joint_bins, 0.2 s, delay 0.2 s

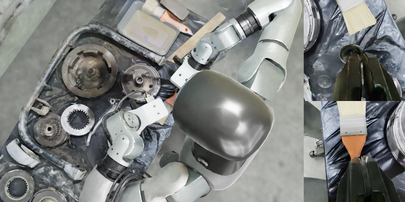R joints -37 -79 52 -47 39 30 26, 141 -67 55, 2 64 -77, 100 -6 -2, 0. L joints -65 62 -57 -50 -13 61 -71, 156 64 78, -18 -30 -94, -90 44 3, 3. Camera 97 116 930, 9 -12 -99, -80 -60 0

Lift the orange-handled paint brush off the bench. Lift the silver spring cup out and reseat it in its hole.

129 128 127 127 129 130 128 0 128 128 128 128 128 127 128 0
